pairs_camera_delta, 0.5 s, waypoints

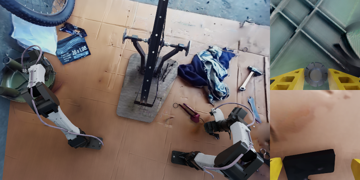R 489 222 979, 0 25 97, 98 -20 5, 86. L -596 -95 1040, -46 18 87, 10 -96 25, 28. Camera 1021, 0 -25 -97

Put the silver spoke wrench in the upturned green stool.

R: position x=-8 y=+8 z=+5 rotation rx=-0.8 ry=-1.1 rz=-0.2 grip=+1 | L: position x=+6 y=+5 z=+6 rotation rx=-0.6 ry=+2.0 rz=+0.9 grip=-28
